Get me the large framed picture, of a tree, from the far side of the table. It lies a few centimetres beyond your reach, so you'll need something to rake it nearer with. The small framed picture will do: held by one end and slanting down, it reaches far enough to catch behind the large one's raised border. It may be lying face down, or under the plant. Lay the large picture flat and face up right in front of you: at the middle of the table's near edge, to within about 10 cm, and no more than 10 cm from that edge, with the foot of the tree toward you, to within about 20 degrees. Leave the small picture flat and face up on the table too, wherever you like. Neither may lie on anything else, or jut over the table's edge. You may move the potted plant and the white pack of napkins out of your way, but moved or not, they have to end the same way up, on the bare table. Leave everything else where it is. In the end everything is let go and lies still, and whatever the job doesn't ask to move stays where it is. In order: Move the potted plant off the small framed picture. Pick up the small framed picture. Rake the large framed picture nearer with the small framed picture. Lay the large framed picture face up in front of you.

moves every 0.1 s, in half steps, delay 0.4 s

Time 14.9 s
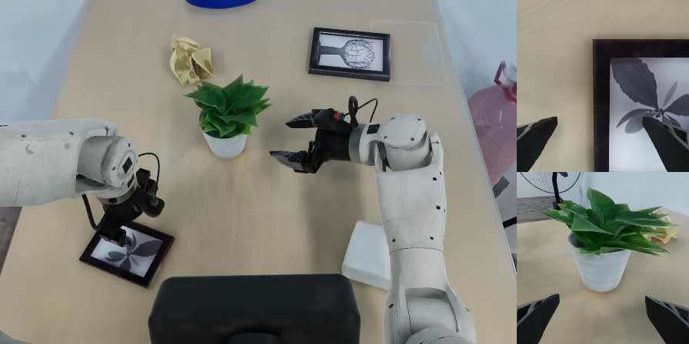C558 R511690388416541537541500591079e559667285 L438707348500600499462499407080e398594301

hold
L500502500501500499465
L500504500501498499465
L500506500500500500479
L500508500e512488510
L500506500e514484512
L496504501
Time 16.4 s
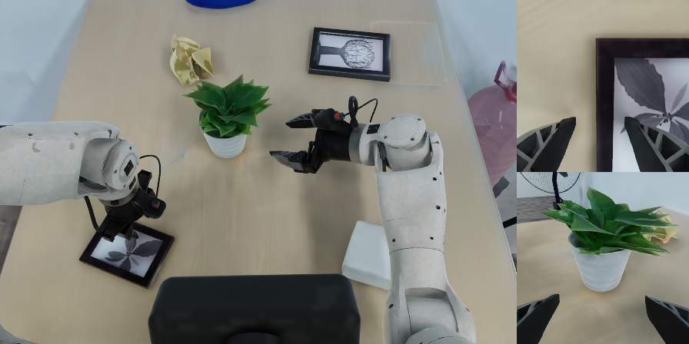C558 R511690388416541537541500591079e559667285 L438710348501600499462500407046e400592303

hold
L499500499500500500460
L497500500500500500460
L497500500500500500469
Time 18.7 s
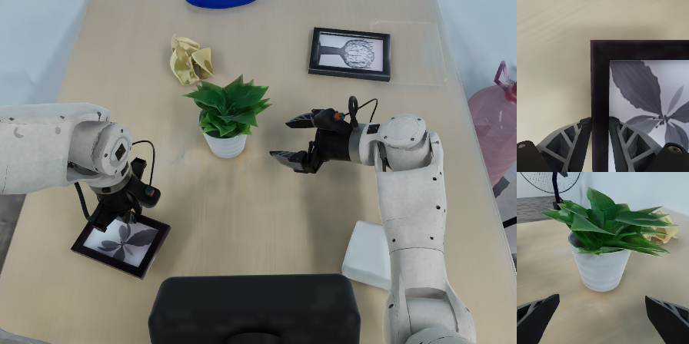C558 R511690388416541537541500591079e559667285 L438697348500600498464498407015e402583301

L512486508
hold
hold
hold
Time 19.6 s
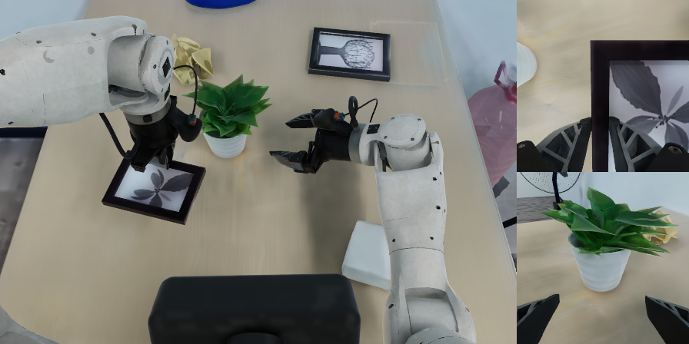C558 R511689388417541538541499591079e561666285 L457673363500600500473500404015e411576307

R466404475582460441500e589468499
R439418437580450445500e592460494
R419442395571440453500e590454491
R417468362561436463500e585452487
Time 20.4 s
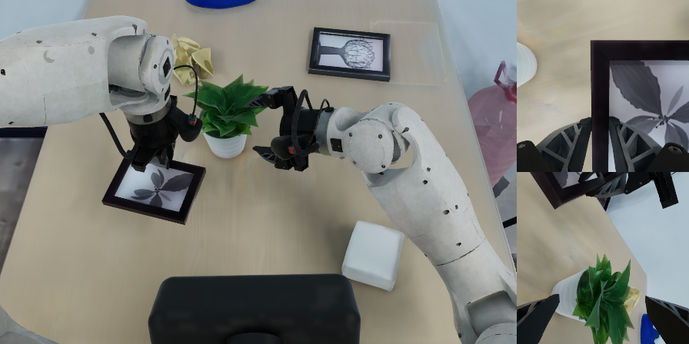C558 R492663370423550541468416544079e587656284 L457673363500600500473500404015e411576307

R498502472504490496500e511490498
R502498496
hold
hold
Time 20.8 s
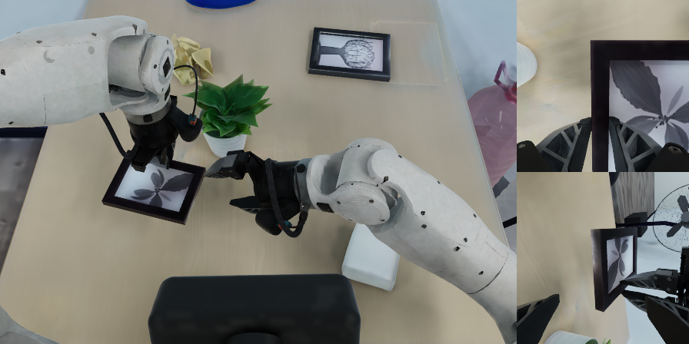C558 R483665343418553523449415516079e597649281 L457673363500600500473500404015e411576307

hold
R496500504500500503500e499502499
R488500511502502509500e494506500
R479504522502504514500e492510500
R469512526503504519500e484514501
R463514528505504523500e482518501
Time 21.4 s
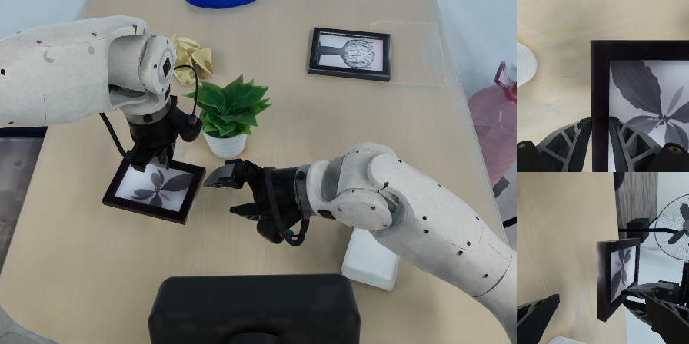C558 R483665343418553523449415515079e597649281 L457673363500600500473500404015e411576307

R461518525505504526500e479522501
R459520524506502527500e475522499
R461524517506502527500e473524500
R463526510506500527500e473524497
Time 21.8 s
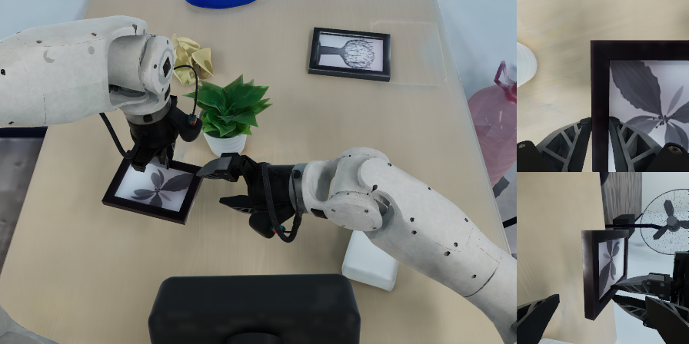C558 R478665348413540528462408512079e595651281 L457673363500600500473500404015e411576307

R465526500507498526500e473522497
R468526492506498524500e475520499
R472524485505496520500e476518498
R478520485504496516500e480516496
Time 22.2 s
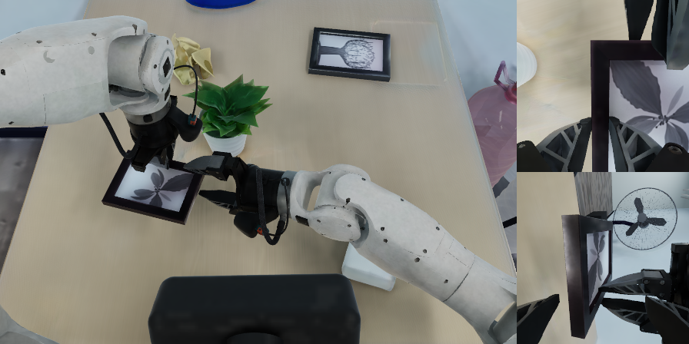C558 R470668353407519530482402506079e591655281 L457673363500600500473500404015e411576307

R485514487504498513500e485512498
R489512488501498507500e490508498
R495508494e494504500
R497502497
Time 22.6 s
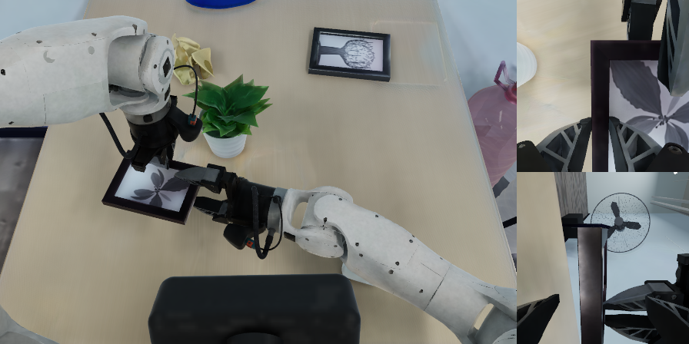C558 R465672351404503529497400501079e586658281 L457673363500600500473500404015e411577307

hold
hold
hold
hold
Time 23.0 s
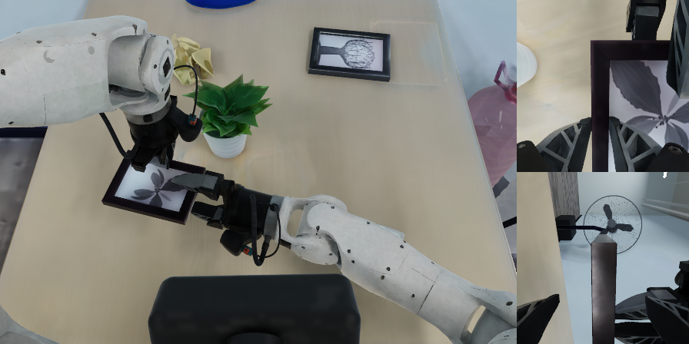C558 R464673350404500528500400500079e585659281 L457673363500600500473500404015e411577307

R499502499500500500460
R500502500500500500460
R500500500500500500460
R500500500500500500460
R500500500500500500467
R500500500500500500485
R500502500500500500486
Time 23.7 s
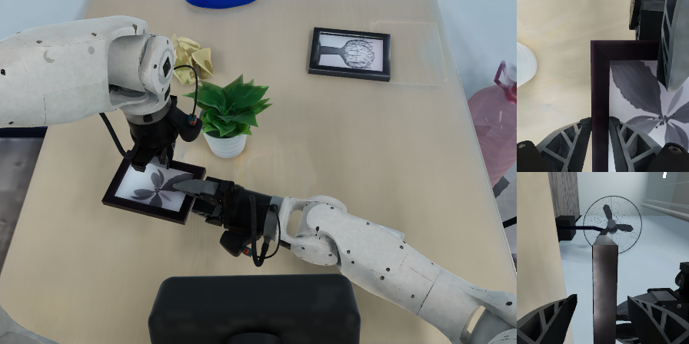C558 R464673349404500528500400500033e585659281 L457673363500600500473500404015e411577307

R500502500500500500486
R500502500500500500486
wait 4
L500500500500500500540
L500500500500500500540
L500500500500500500540
R499494501 L500498500500500500535
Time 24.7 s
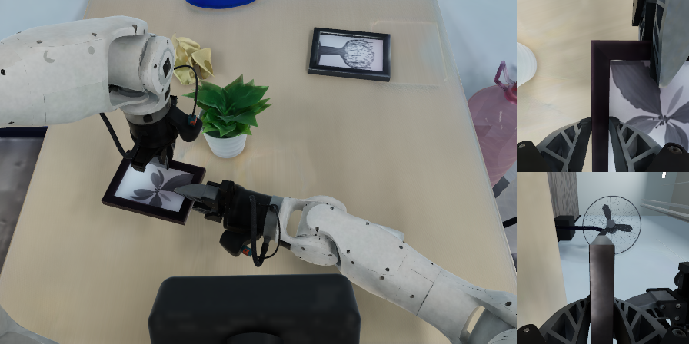C558 R463673349404500528500400500015e585659281 L457673363500600500473500404015e411577307

R499494501 L500498500500500500521
R499494501 L500498500501500499509
R500496500 L486466497
L473434495
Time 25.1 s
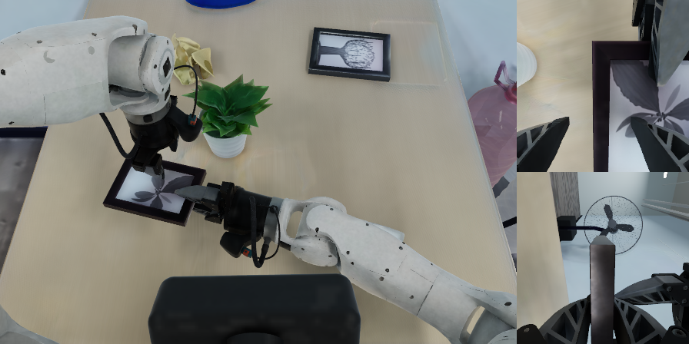C558 R463674349404500528500400500014e585660280 L457673363500600500473500404070e411576307

L449430492
L430442489
L421448485
L421448485
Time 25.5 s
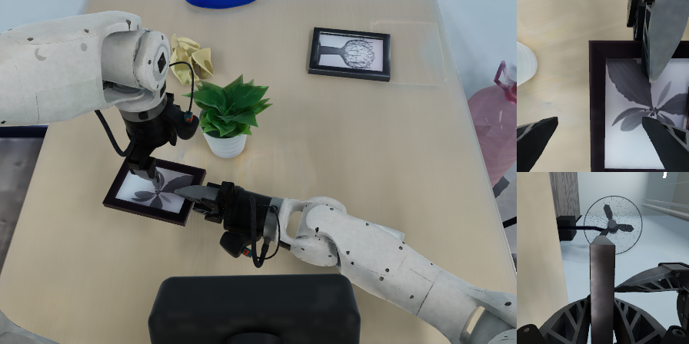C558 R463674349404500528500400500014e585660280 L455666362501600500473500404079e408574303

L421448485
L421448485e477480448
L421448485e481478450
L419446485
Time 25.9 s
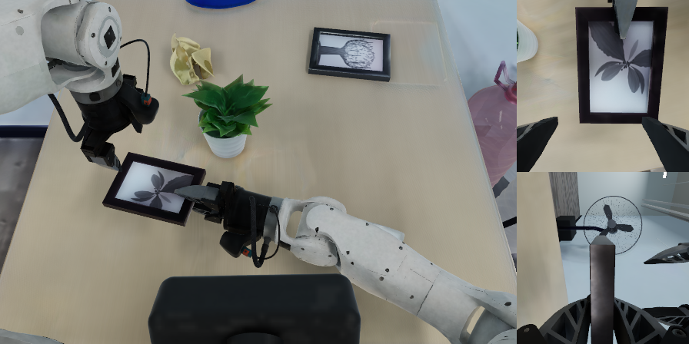C558 R463674349404500528500400500014e585660280 L440655359500600500472500404079e401571293

L452468492
L486490499
hold
hold
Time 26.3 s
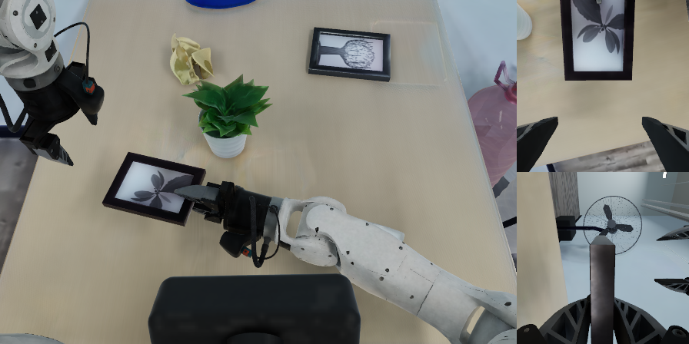C558 R463674349404500528500400500014e585660280 L424644356500600500472500404079e396568284

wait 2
R520466519496508496490
R540430537493514493490
R551412543496516493490
R551418543496518490490
R551420543496518490490
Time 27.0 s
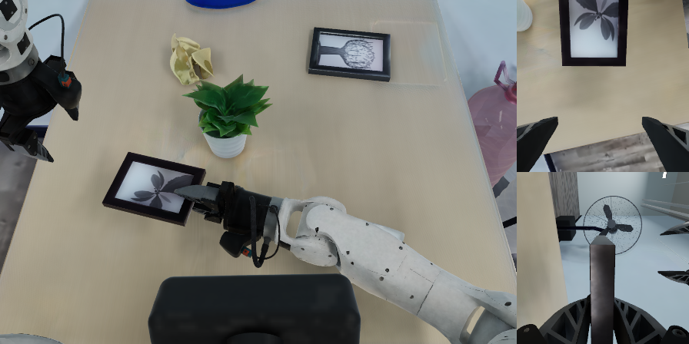C558 R464672350405502530499400503014e586658281 L422643356501600500473500404079e395568281

R549416542495516491490
R551416543495516491490
R551414543496518490490
R529450525499510493490
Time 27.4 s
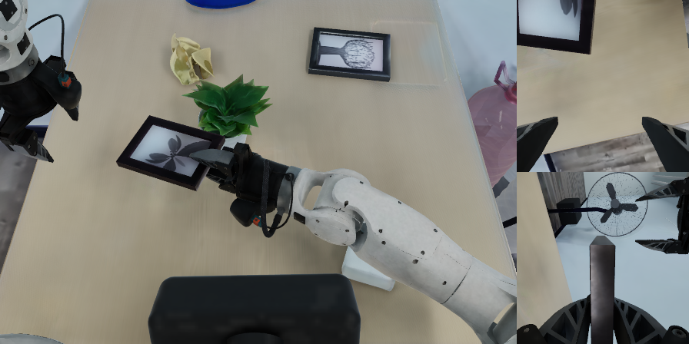C558 R474654360410509542494400507014e593653282 L422643356501600500473500404079e395568281

R507480507
hold
R501504501
R503504500
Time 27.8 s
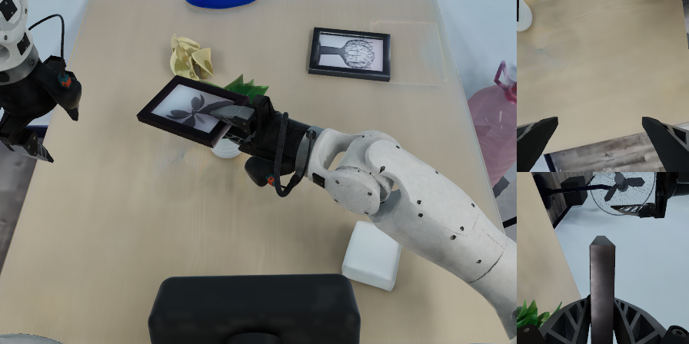C558 R483639368415515551489401512014e597647284 L422643356501600500473500404079e395568281

R503504500
R501504501
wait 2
R503504506500502500490e499500501
R512510527500508497490e495500507
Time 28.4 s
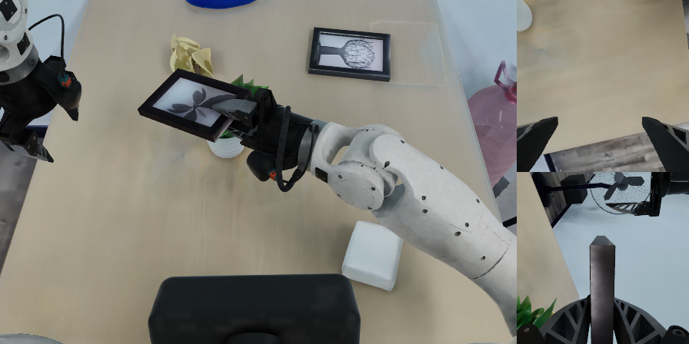C558 R483639367415516551489401512014e597646285 L422643356501600500473500404079e395568281

R526520561499514493490e488502514
R540526588496520490490e482502522
R552532610495528488490e478500529
R566536624496532487490e475498534
R578540632495534486490e470496538
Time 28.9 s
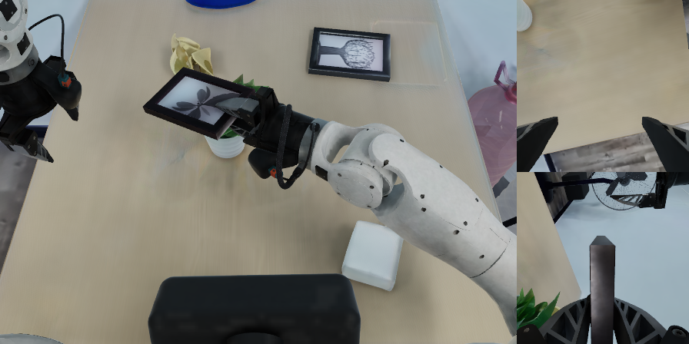C558 R486642373419519555486402513014e596646286 L422643356501600500473500404079e395568281

R591544634491538484490e466492542
R599544632489540483490e463490545
R605542623489540483490e461486547
R609542612488542484490e458482546
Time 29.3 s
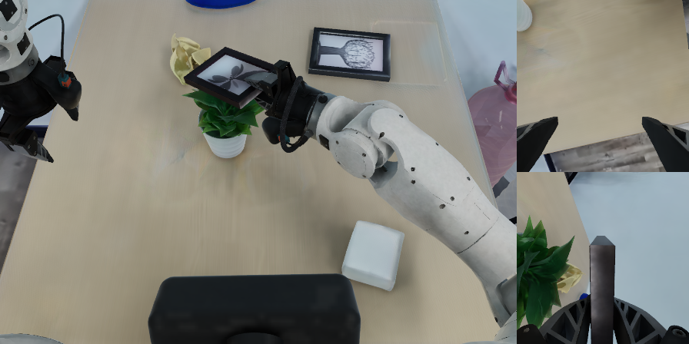C558 R501652398435529570480404521014e591646292 L422643356501600500473500404079e395568281

R611542597485542484490e457480545
R606540579484538485490e457476545
R602534564484536488490e459474541
R597530549485536487490e459474538
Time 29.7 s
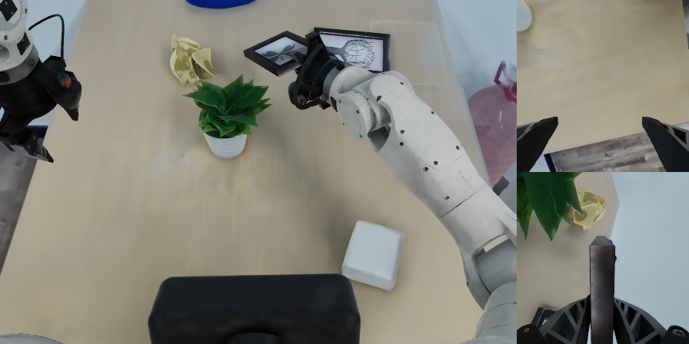C558 R525663424464544583476410537014e584643300 L422643356501600500473500404079e395568281

R586526535485532487490e460474534
R573522523485528489490e465474530
R560518515488524492490e469476526
R546510509490518493490e475480520
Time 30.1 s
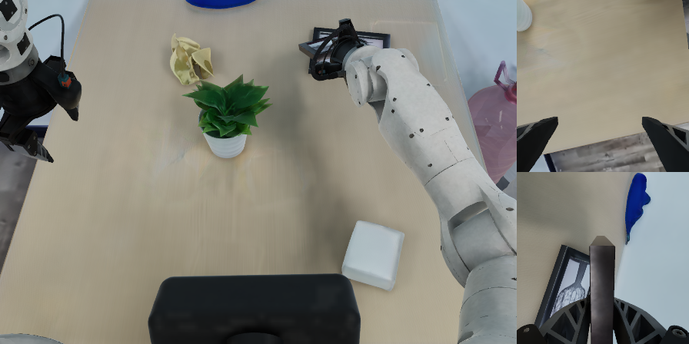C558 R548672437493557582480419555014e577639308 L422643356501600500473500404079e395568281

R532508503493514495490e482486513
R515502502497508497490e488492508
Re494496503
hold
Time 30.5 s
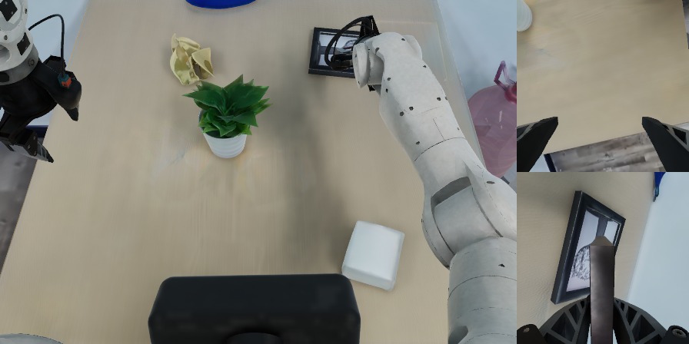C558 R562677439510564576484425565014e571635313 L422643356501600500473500404079e395568281

hold
hold
hold
R505518509499500501490
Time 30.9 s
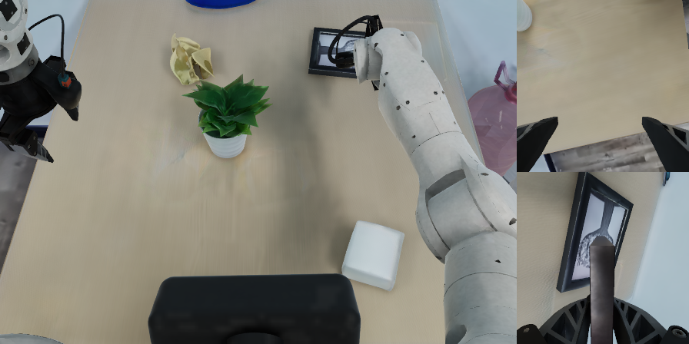C558 R565678440515565574486427567014e568633315 L422643356501600500473500404079e395568281

R512538516496500501490
R509540510
R497530506
R493526501
R496528498
R494524484493500501490
R491520470486500502490
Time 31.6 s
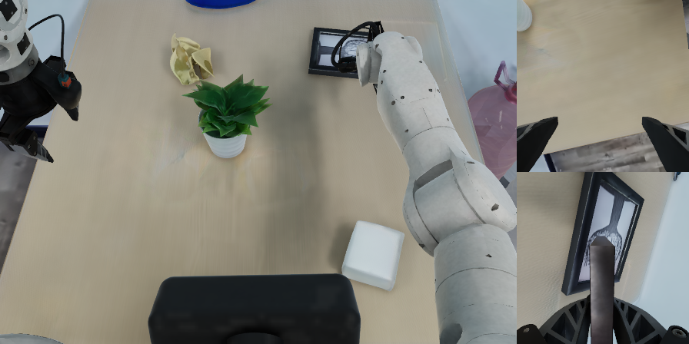C558 R567685442515567573487428568014e564631317 L422643356501600500473500404079e395568281

R492518464481498503490
R497518462479500503490
R492512444479500503490
R486504429477500505490
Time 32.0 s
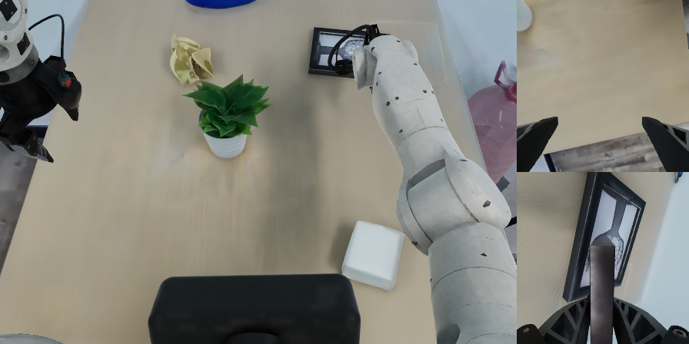C558 R565686441514568571487430570015e563632317 L422643356501600500473500404079e395568281

R493506442483500502490
R494510443490500501490
R489512432493500501490
R493514436
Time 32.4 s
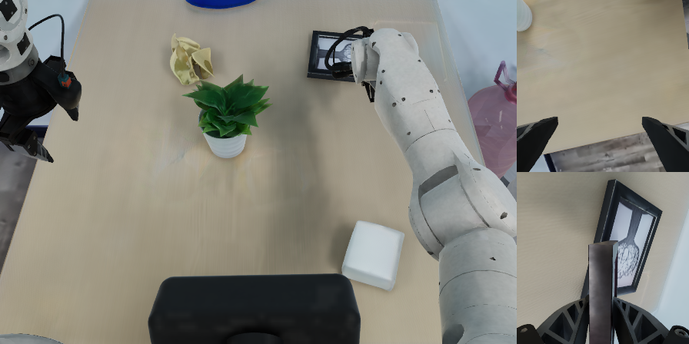C558 R561686431512579561489440579017e569634314 L422643356501600500473500404079e395568281

R494514435
R490514427
R491514435
R491514435
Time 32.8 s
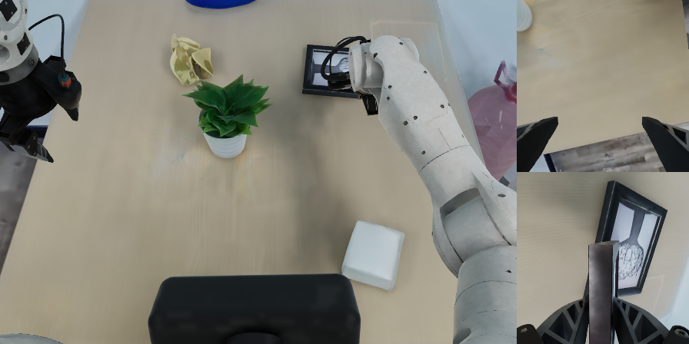C558 R559685421511581558489443582017e576638309 L422643356501600500473500404079e395568281

R487512427
R491512446
R498512469
R502512479
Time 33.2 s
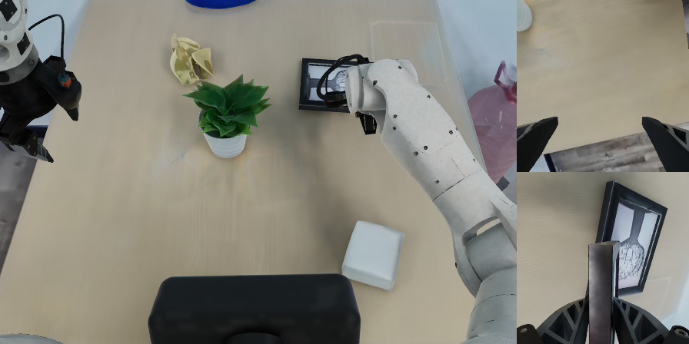C558 R556686407511581557490443582017e584642302 L422643356501600500473500404079e395568281

R503476492
R507440505e513460520
R508414517e513448529
R513400526
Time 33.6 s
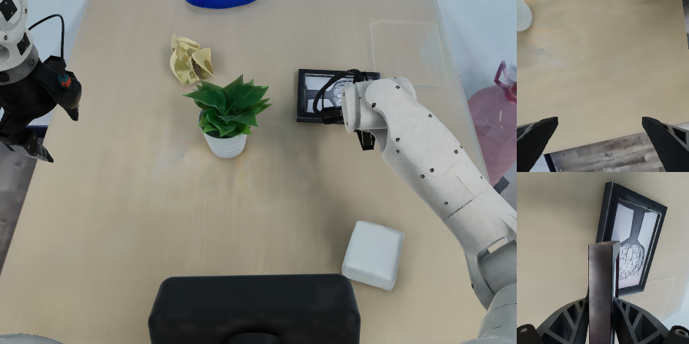C558 R554686401511581558489443582017e588643299 L422643356501600500473500404079e395568281

R508436517
R502476509
hold
hold
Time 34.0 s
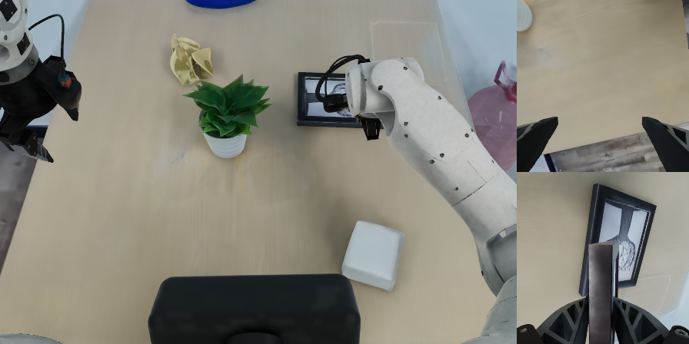C558 R554675401511583555489446583017e589638301 L422643356501600500473500404079e395568281

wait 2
R504502504e500502497
R511504515504496502490e500514492
R519508526513494505490e501530480
R534522531517494509490e500544467
R547536530518492511490e499554457
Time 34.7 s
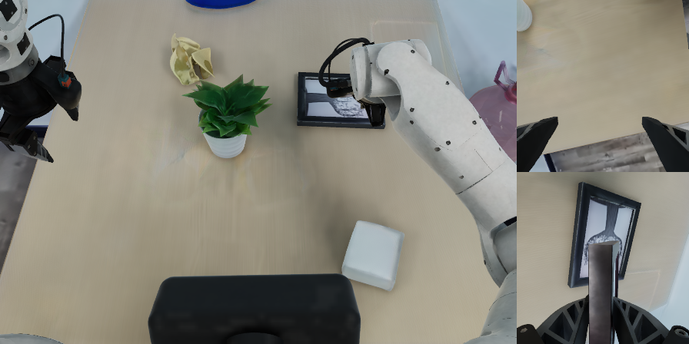C558 R555670403511582556489445583017e589636302 L422643356501600500473500404079e395568281

R564548525518492511490e498560448
R576558514519494512486e498562439
R589566499519496512487e499560431
R600572482521498511487e500556424
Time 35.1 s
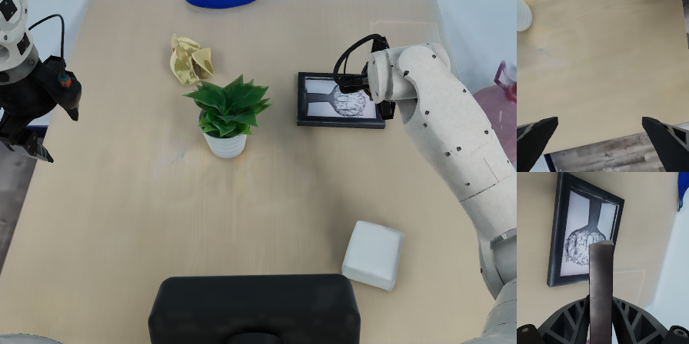C558 R562670411503573568487433573014e589643297 L422643356501600500473500404079e395568281

R606576465518500511490e499550419
R605578449514502509490e499542422
R599568442512502508490e499534428
R583558440511502506490e498526436
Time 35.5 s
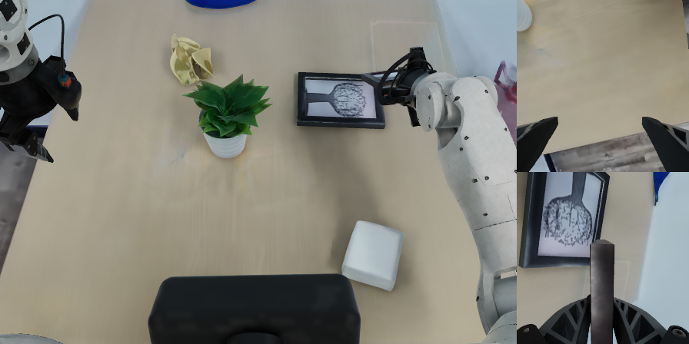C558 R580677414494559581490419558014e589653285 L422643356501600500473500404079e395568281

R562544449507502505490e498518450
R535532465e498510469
R513516485e501504486
R502504496
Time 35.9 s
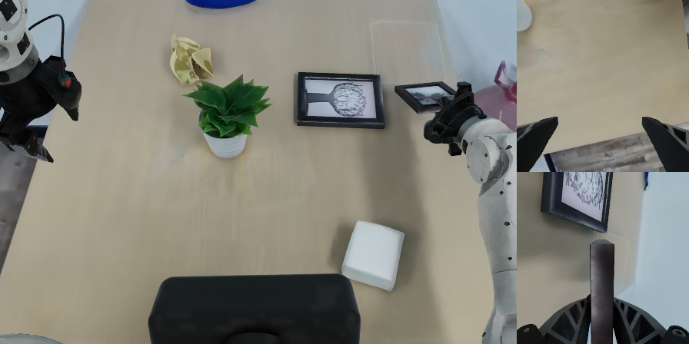C558 R601687405492548587494412548014e589660272 L422643356501600500473500404079e395568281

hold
hold
hold
R500516500e496504498
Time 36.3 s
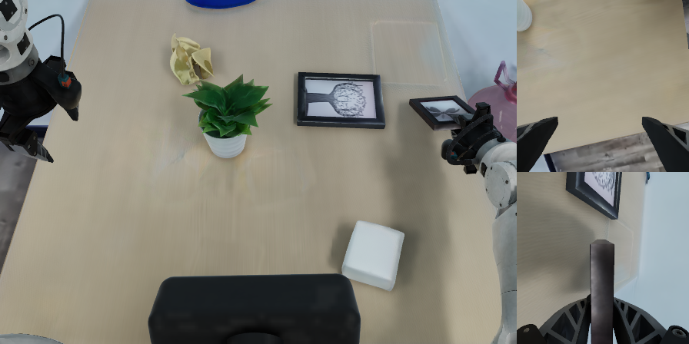C558 R605691401492548587495412547014e589662268 L422643356501600500473500404079e395568281

R500544500e492506500
R499556499e490506501
R496532498e493504501
R497514497
R499512496
R499512496
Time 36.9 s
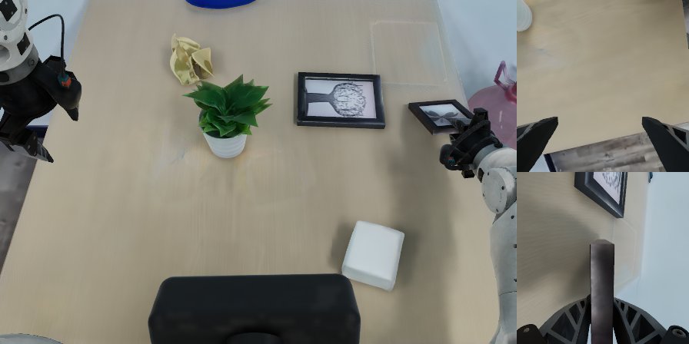C558 R605696401492547588496411546014e589662268 L422643356501600500473500404079e395568281

R499512496
R499512496
R499510496
R499510496
R499510496
R497508497500500500540
R499508496500500500540
R499502499500500500540
R501494504500500500536
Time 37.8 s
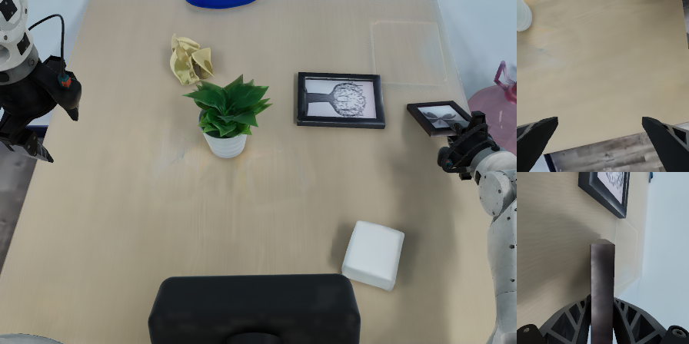C558 R605697401492546588496411546014e588662268 L422643356501600500473500404079e395568281

R503494503501500501523
R501492501503500500509
R504506480494500500500
R505518458486500499500
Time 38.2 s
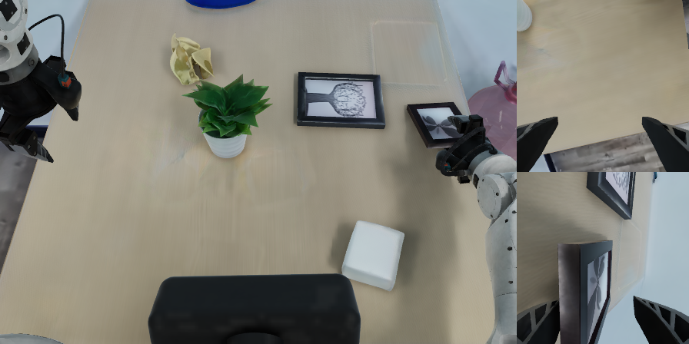C558 R605699400492548588495412547063e588663267 L422643356501600500473500404079e395568281

R508522444483500496500
R508520441483500496500
R505472452487500498500
R506426465492500500500
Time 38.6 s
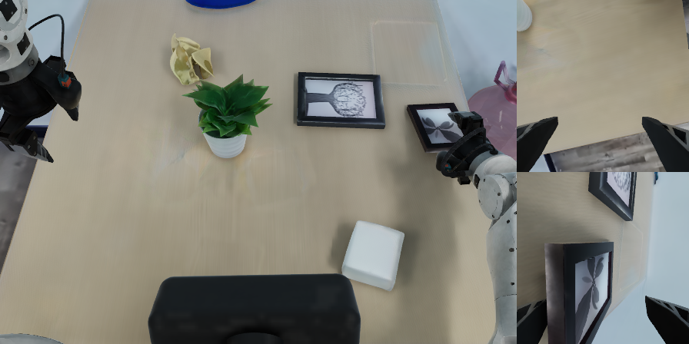C558 R605700397491551585496414551079e589663265 L422643356501600500473500404079e395568281

R505394479
R505390485
R502432493
R503478500
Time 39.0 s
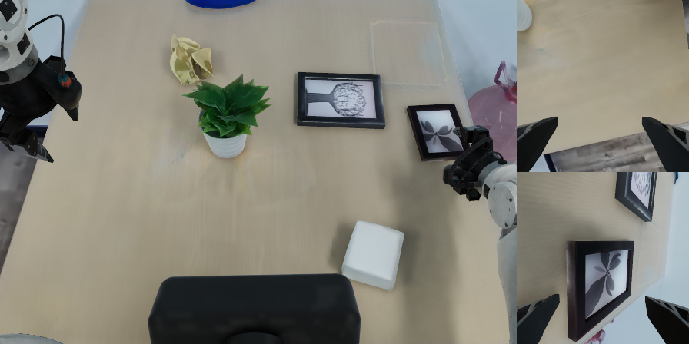C558 R606695387492559580495419559079e591662259 L422643356501600500473500404079e395568281

hold
hold
hold
R498500504503502503500e497502500
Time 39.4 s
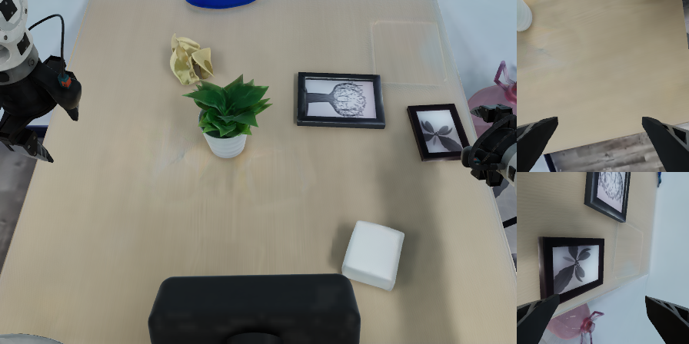C558 R606681385492559580495419559079e594660258 L422643356501600500473500404079e395568281

R494494517507508513500e490508507
R484488533513518529500e478514515
R478482550519524542500e466522525
R478480561523530552500e458524534
R480482567523538560500e449526542
R479490568520542566500e440524547
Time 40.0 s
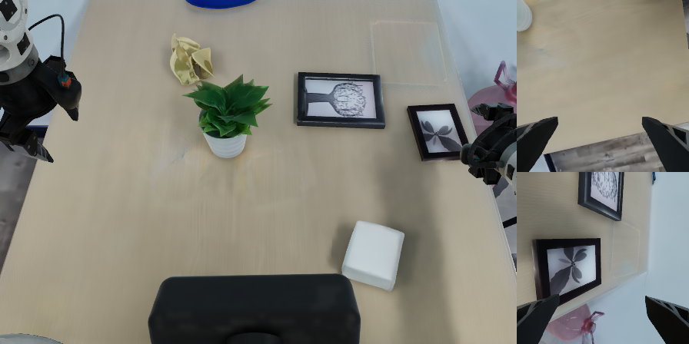C558 R606679389492554584507417555079e592661260 L422643356501600500473500404079e395568281

R475502567517544569500e433522554
R466516564508544568500e428516558
R452532557500544568500e425510561
R436542551494540565500e425504561
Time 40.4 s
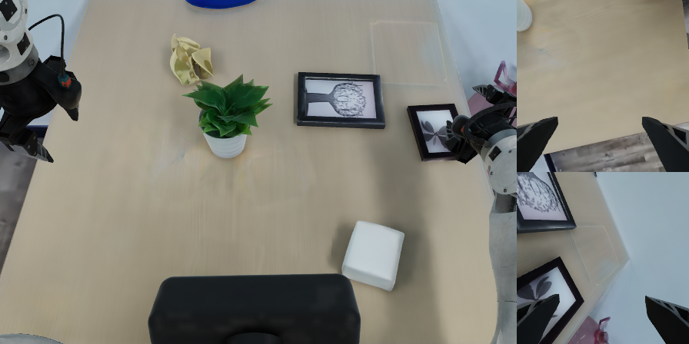C558 R603676401498538593554422533079e583665267 L422643356501600500473500404079e395568281

R416552542488532560500e425498558
R400552533481526553500e430492554
R390546525478520547500e434488550
R389536518479512539500e442486543
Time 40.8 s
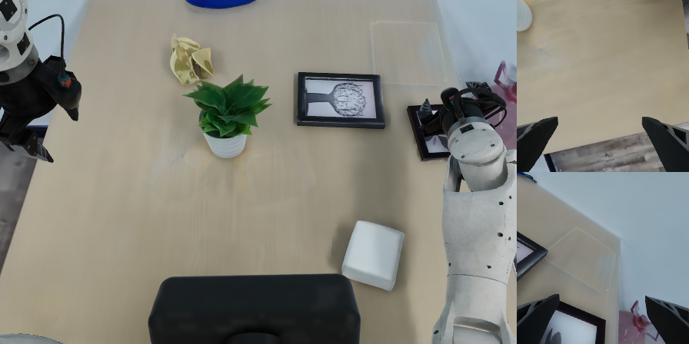C558 R597684412512540591591458506079e569668278 L422643356501600500473500404079e395568281

R401528510480506529500e452486533
R419518507486502521500e464488525
R450508505492502512500e478492515
R479500503497500506500e491496508
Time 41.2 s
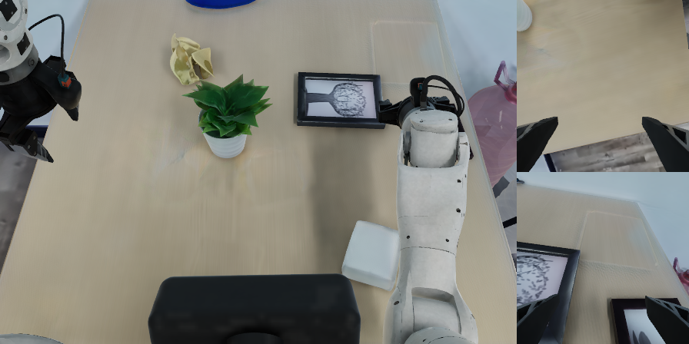C558 R578696416510558581599491494079e557666286 L422643356501600500473500404079e395568281

R493498501
hold
hold
hold
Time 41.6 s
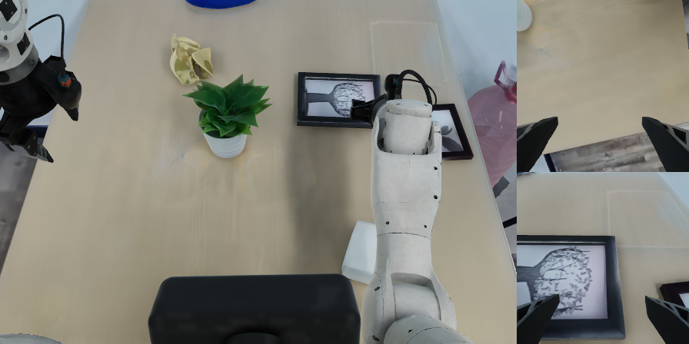C558 R567698416505564576600500493079e552665290 L422643356501600500473500404079e395568281

hold
R500502506e500496506
R505510517e504490516
R510518532e507480529
R517524542e511470539
R522526545e515464546
